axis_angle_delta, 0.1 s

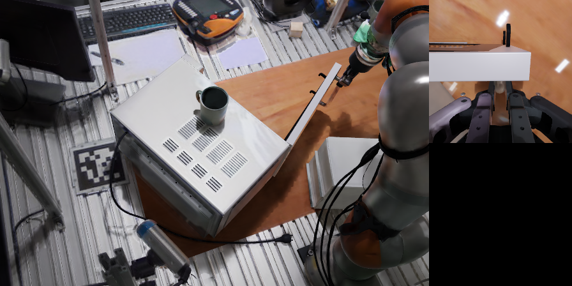R 520 -218 223, 12 8 -99, 60 -80 1, 15. Camera -66 575 1330, 40 -24 -88, -35 -93 9

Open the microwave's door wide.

position: -0.5 0.1 0.0; rotation: 0.30 0.55 -0.78 0.3; gripper: 0.0
